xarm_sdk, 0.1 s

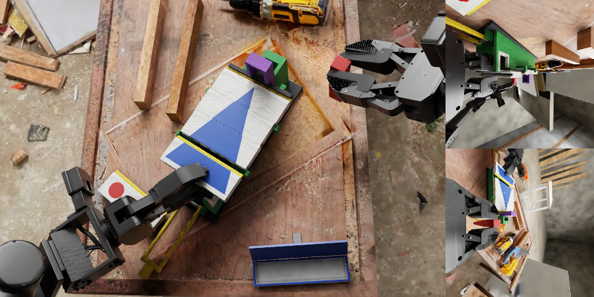R 469 -218 163, 70 57 -42, 63 -77 0, 22. L 401 38 96, 24 -97 0, 0 0 100, 15. Camera 141 -52 849, 36 5 -93, -29 -94 -17
right.set_servo_cartesian([469.1, -218.3, 163.4, 179.6, -64.9, 39.7])
right.set_gripper_position(225)
left.set_servo_cartesian([400.8, 37.6, 96.1, 90.2, 0.2, 13.9])
left.set_gripper_position(155)

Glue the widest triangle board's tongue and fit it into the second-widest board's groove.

right.set_servo_cartesian([469.1, -218.1, 163.4, 179.6, -64.9, 39.6])
right.set_gripper_position(58)
left.set_servo_cartesian([401.8, 37.0, 98.4, 90.1, 0.0, 14.0])
left.set_gripper_position(73)
